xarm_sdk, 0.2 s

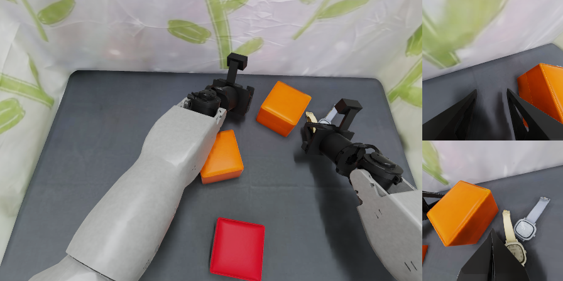R 635 -287 36, 79 17 -59, 1 -96 -27, 0. L 754 -124 35, 62 -53 -58, -52 -83 19, 55. Base. Camera 389 -19 552, 38 -2 -92, -4 -100 1
right.set_servo_cartesian([634.5, -287.1, 36.1, -155.1, -49.5, -19.1])
right.set_gripper_position(0)
left.set_servo_cartesian([754.1, -123.9, 34.8, 161.6, -52.4, -17.4])
left.set_gripper_position(518)
base.move(0.0, 0.0, 0.0)

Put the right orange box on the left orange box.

right.set_servo_cartesian([643.2, -277.7, 31.9, -154.8, -49.4, -19.1])
left.set_servo_cartesian([760.6, -142.7, 23.0, 162.8, -52.1, -19.0])
left.set_gripper_position(526)
